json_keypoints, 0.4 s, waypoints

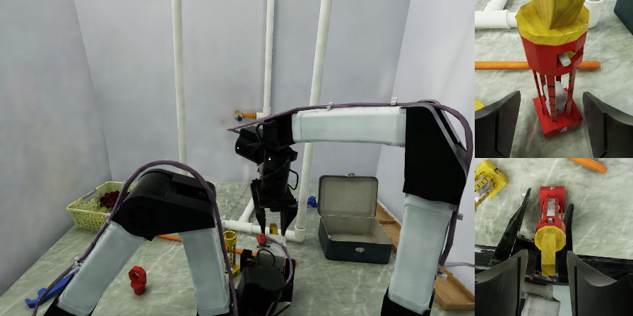R 192 -78 154, 22 3 -98, 11 -99 0, 39. L 191 -77 39, 97 -23 -5, -23 -97 -1, 64. Camera -321 -11 520, 94 3 -35, 3 -100 0
{"right": {"points": [166.3, -81.2, 271.4, 189.0, -48.7, 154.4, 195.6, -106.8, 154.2]}, "left": {"points": [73.8, -49.4, 44.7, 181.0, -117.4, 38.2, 200.1, -35.6, 39.2]}}

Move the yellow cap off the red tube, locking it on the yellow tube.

{"right": {"points": [166.1, -81.4, 271.3, 188.8, -49.0, 154.3, 195.5, -106.9, 154.0]}, "left": {"points": [73.8, -49.4, 44.7, 182.7, -110.3, 38.3, 198.5, -42.7, 39.1]}}
